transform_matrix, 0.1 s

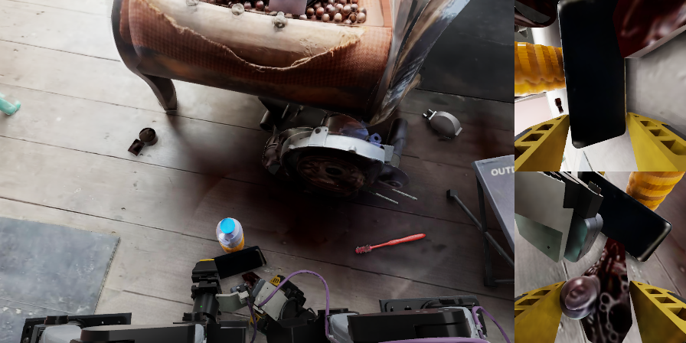R 51 -21 47, 37 54 -76, 82 -57 -1, 75. L 117 106 41, 77 -9 -63, -64 -10 -76, 69. Camera 68 16 867, 36 -4 -93, -5 -100 2
right matrix: 0.439 0.820 0.366 0.051 0.618 -0.572 0.540 -0.021 0.652 -0.011 -0.758 0.047; gripper: 0.075
left matrix: -0.007 -0.641 0.767 0.117 -0.991 -0.097 -0.090 0.106 0.132 -0.761 -0.635 0.041; gripper: 0.069

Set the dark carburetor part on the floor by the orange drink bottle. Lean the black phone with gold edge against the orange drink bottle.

right matrix: 0.439 0.816 0.376 0.058 0.618 -0.578 0.533 -0.024 0.652 -0.001 -0.758 0.047; gripper: 0.071
left matrix: 0.000 -0.632 0.775 0.120 -0.991 -0.102 -0.084 0.108 0.132 -0.768 -0.627 0.042; gripper: 0.065
